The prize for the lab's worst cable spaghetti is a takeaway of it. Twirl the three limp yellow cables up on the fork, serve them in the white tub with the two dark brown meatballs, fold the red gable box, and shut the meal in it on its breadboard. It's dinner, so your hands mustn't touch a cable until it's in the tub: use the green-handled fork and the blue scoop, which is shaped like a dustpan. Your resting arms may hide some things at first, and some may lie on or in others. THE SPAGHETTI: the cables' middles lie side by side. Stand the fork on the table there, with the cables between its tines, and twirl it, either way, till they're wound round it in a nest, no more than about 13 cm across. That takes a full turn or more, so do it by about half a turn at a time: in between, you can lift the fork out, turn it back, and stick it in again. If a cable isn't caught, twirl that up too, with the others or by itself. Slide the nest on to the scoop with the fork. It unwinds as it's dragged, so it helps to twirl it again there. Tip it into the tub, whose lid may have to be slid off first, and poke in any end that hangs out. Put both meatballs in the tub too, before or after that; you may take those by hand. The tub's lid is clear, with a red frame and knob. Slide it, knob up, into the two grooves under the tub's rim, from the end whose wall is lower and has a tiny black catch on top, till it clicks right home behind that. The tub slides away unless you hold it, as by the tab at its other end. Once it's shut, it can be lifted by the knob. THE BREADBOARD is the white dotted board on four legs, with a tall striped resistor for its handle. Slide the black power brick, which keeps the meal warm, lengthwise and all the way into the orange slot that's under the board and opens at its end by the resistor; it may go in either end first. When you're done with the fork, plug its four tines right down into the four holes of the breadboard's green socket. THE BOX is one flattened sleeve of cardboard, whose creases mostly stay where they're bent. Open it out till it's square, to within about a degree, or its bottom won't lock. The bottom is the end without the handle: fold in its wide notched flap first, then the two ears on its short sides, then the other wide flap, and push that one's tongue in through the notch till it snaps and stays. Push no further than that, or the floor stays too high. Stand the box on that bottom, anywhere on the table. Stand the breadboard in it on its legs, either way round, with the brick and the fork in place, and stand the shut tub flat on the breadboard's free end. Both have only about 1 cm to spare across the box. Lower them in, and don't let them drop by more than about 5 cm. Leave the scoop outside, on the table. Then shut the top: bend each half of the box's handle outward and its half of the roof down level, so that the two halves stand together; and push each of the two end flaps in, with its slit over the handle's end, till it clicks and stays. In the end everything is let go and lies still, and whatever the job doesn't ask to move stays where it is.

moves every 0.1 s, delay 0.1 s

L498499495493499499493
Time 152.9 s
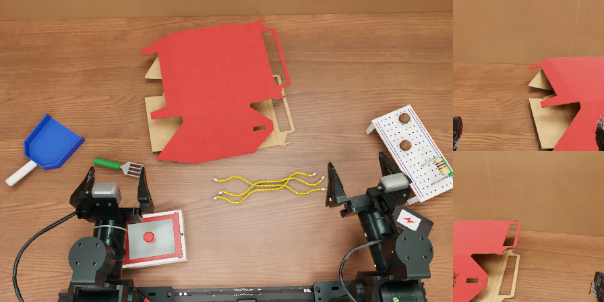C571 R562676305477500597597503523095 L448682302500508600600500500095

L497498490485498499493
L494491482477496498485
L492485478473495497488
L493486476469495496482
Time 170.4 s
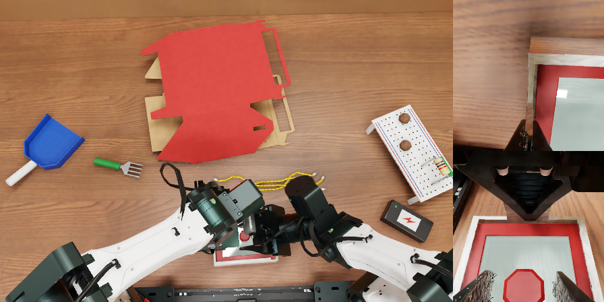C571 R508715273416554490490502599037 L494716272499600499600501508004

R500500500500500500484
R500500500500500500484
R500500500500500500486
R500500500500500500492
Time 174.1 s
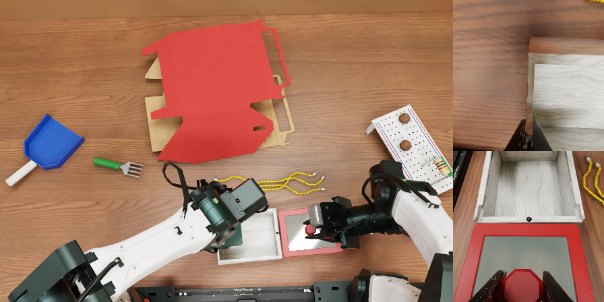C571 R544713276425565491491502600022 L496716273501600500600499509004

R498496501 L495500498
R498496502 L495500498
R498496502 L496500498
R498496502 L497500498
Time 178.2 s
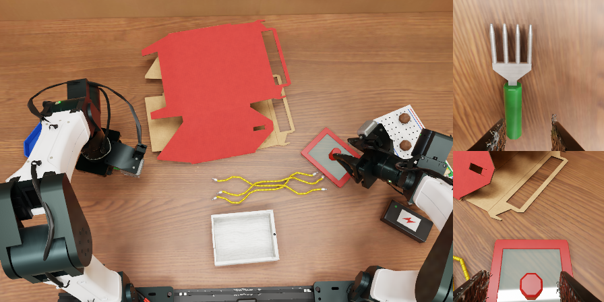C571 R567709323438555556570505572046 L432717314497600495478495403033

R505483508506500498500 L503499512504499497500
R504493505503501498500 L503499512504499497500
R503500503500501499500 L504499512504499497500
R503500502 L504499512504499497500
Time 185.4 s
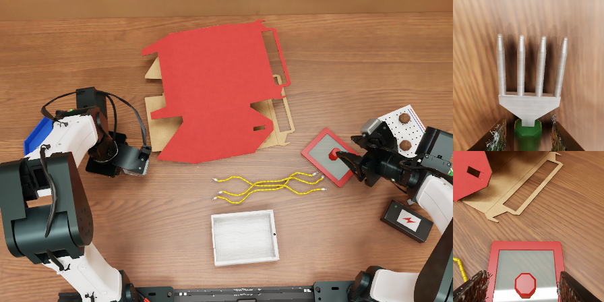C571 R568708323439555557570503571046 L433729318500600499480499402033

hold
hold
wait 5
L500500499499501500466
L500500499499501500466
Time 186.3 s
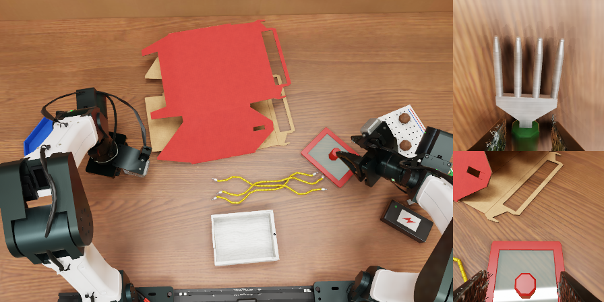C571 R568708323439555557570503571046 L433729317500600499479499402025

L500500500500500500484
L500500501500500500485
L500500500500500500485
L499482504502500500490
L498465508504500501490
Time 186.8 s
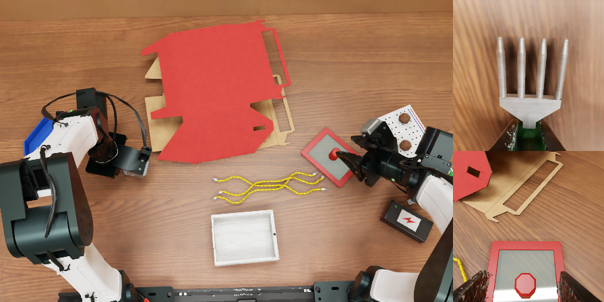C571 R568708323439555557570503571046 L434729317500600498479498402016

L498442508506500501490
L497424513509500502490
L504418511508494500490
L512420509507489498490
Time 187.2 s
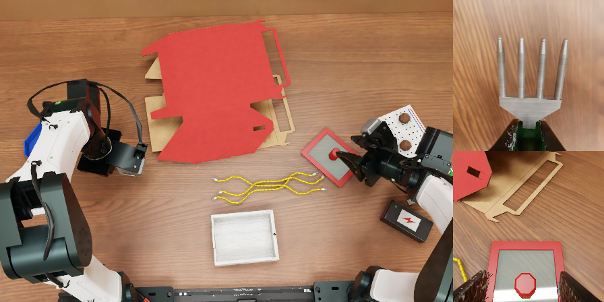C571 R568708323439555557570503571046 L434714314501600496479496402016

L524439507504475495490
L533454507502464493490
L539470505500455491490
L540478504499451490490
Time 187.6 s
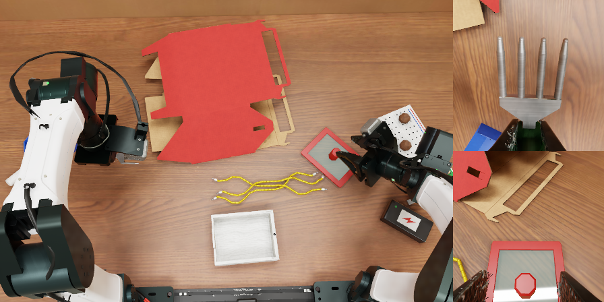C571 R568708323439555557570503571046 L440697313504600495500495400016

L541483500496448490490
L542485497495447490490
R491493496500497499500 L543485498494447490490
R482486491500495499500 L543486496493447491490
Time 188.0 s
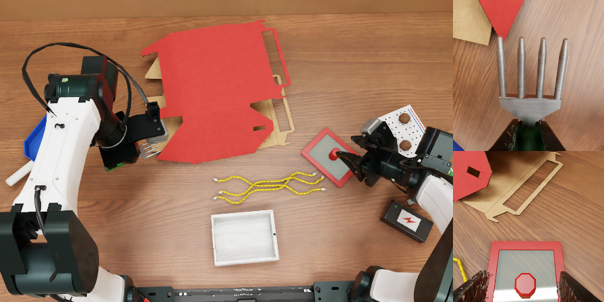C571 R568708323439555557570504571046 L452694311514599493544487411016

R468472484501490498500 L543488495490447491490
R457461480503487497500 L543488495489447492490
R451456477504485497500 L543485497488447492490
R450456475503485497500 L543483498487447492490
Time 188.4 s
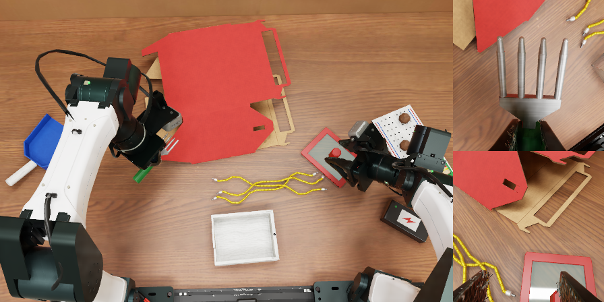C571 R557700317433556549561505579046 L465693309523597492579476444016

R450458473501486498500 L543483500486447493490
R450459472500487498500 L543484503484448494490
R453461473500488498495 L543484503482449495490
R456463474499489498495 L544484504481449495490
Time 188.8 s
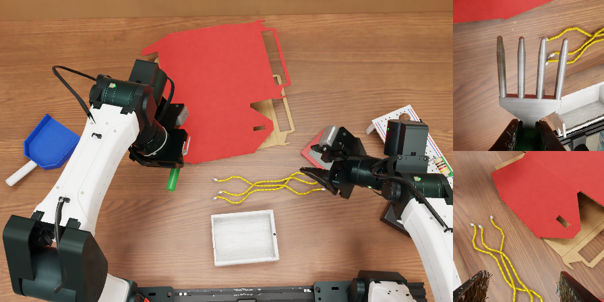C571 R537684306424556534541501591044 L479690306531594490595468497016

R464470478498492499500 L544487503478450495490
R471476482498494499500 L544488502476451495490
R479483486498497498500 L544487502475452495490
R483485488498498498500 L544486501475453496490
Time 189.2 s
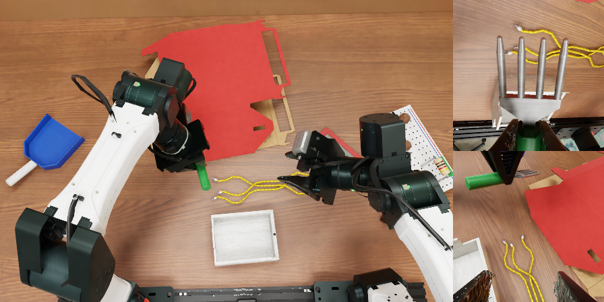C571 R527676301421556525531501595042 L490688305538591485587471540016

R490491492 L544486501474453496490
R496494496 L543487500474454496490
R500500498 L537490498475458496490
R501501498 L532492495475463497490
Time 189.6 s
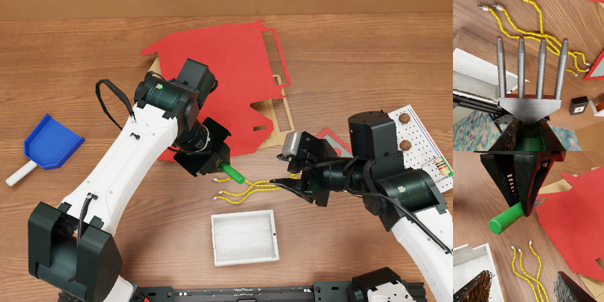C571 R524673299421558523529502596042 L502686304547587483560482578016

R501501497 L524493494479471498490
R501501497 L519494494483477498490
R501501497 L513495497489485498490
R501501497 L508495498493491498490
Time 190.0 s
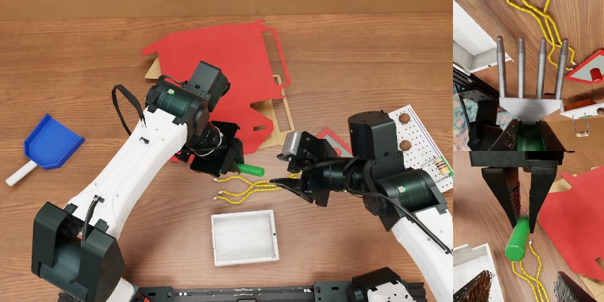C571 R524673299421558523529502596042 L508685303553583483536497593016

R501501497 L505497501496495499490
R501502497 L503499503498497500490
R500503498 L503499503
R500504498 L503499503
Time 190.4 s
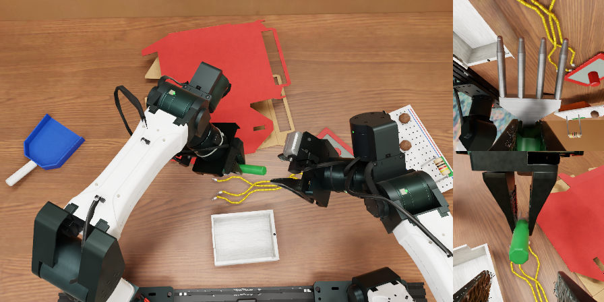C571 R524673299422557524530501595042 L509685302553583482531501595016

R500504498 L503499503
R499504498 L503499503
R499504497 L503499503
R499504497 L503498503
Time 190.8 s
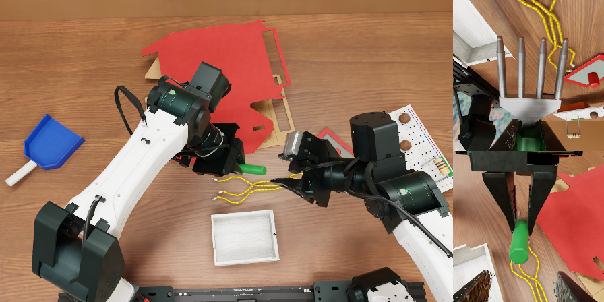C571 R524673299422558524530501595042 L509686302553583482530501595016

R499504498 L503498503
R500503498 L503498503
R500503498 L503498503
R499503498 L503498503
R499503498 L503498503
R500503498 L503497503
R500503498 L503496503
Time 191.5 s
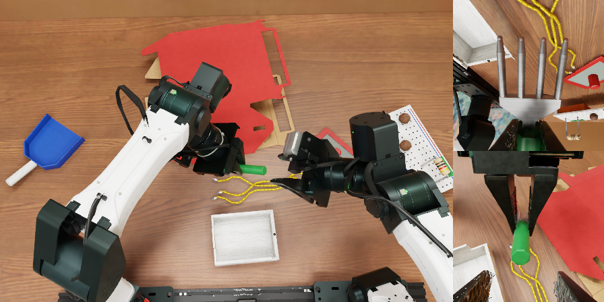C571 R524673299422558524530501595042 L509686303553583481530502595016

R499503498 L502496502
R499503498 L502497501
R500503498 L502498501
R500503498 L502498501
R499503498 L502498501
R500503498 L502497501
R500504498 L502498501
R499503498 L502498501
R499503498 L501498501
R500503498 L502498501
R499503498 L502498501
R499503498 L502498501
R494514499496499499500 L501498500
R488525500493499499500 L501498500
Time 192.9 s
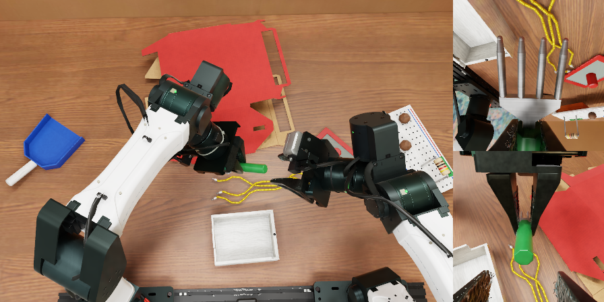C571 R524673299422558524530501595042 L509686303553583482530502596016

R484528502493499499500 L501498500
R485527501493500499500 L501498500
R487521501495501499500 L501498500
R488520501496501499500 L501498500
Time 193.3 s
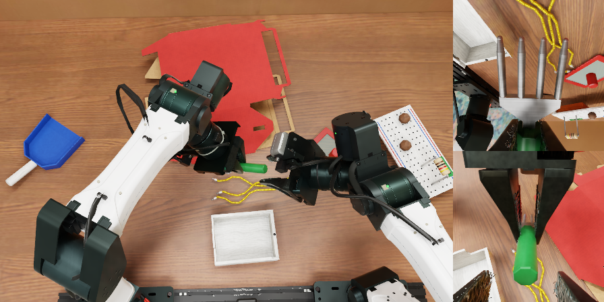C571 R519677300421558521528503596042 L509686303553583482530502596016

R488521501496501498500 L501498500
R488522501496501498500 L501498500
R489521501496501498500 L501498500
R491521501496502498500
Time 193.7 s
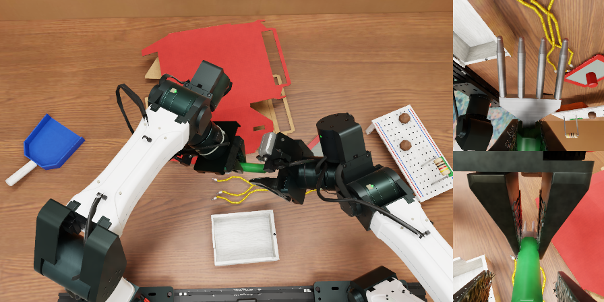C571 R514681301421558521528503596042 L509685303554583482530502596016

R495517500496502498500
R498514499496501498500
R499503501499501499500
R499494503502500501500
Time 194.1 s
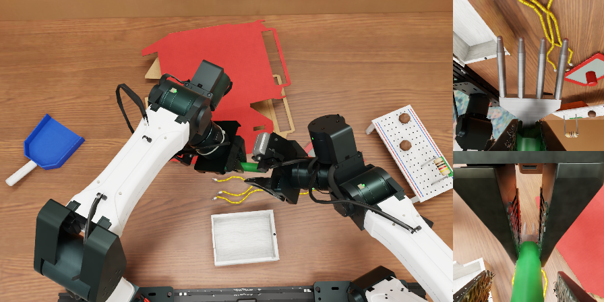C571 R513683301422558521529504596042 L510685303554582482530501595016

R499493503
R499493503
R499493503
R498493503
R498493503
R499495502
R499496502
